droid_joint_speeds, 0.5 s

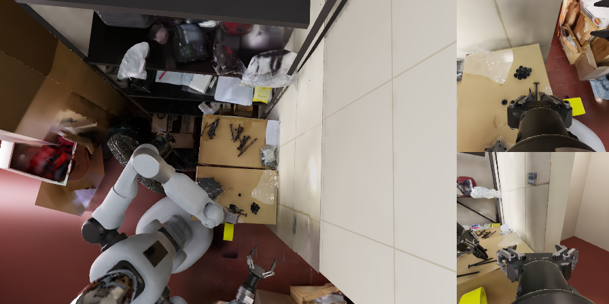R joints -105 58 70 133 41 -33 -23, 420 -342 179, 92 27 -29, 28 -96 0, 102. L joints 140 75 -92 -103 -135 31 -31, 432 -140 81, 26 -37 -89, -81 -58 0, 13. Camera 497 26 1415, 8 9 -99, 75 -66 0

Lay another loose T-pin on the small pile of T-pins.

[0.00, 0.00, 0.00, 0.00, 0.00, 0.00, 0.00, 0.00, -0.03, 0.02, 0.03, 0.00, -0.01, -0.02, 0.03, 0.87]
